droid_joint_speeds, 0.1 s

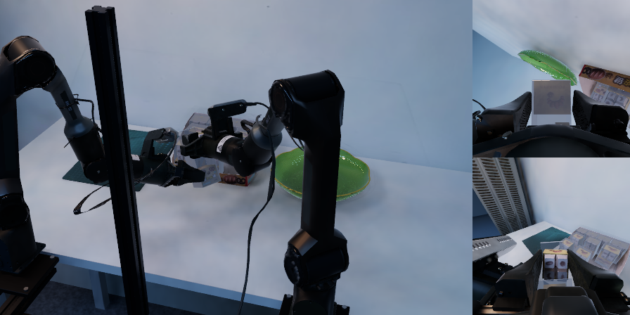R joints 42 95 -35 -9 -43 7, 308 20 188, 62 74 -25, 75 -66 -7, 42. L joints -43 100 -21 9 -54 -34, 259 11 116, 57 -73 -38, 55 68 -48, 47. Camera -732 -358 803, 82 23 -52, 26 -96 0

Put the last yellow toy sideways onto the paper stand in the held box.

[-0.06, 0.07, 0.03, -0.19, -0.13, 0.09, 0.68, 0.00, 0.01, 0.00, 0.00, 0.00, 0.00, 0.63]
